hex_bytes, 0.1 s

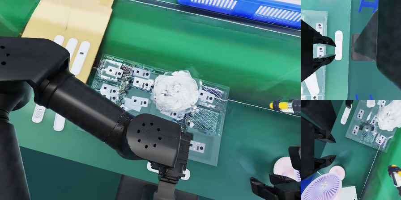R 323 558 -78, -2 98 17, 99 0 13, 49. L 48 636 -40, -4 99 -14, -97 0 23, 30. Camera 692, 1 96 27, 100 -1 0

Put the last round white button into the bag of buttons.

8008008008008008007AC81481281E800800800AE3
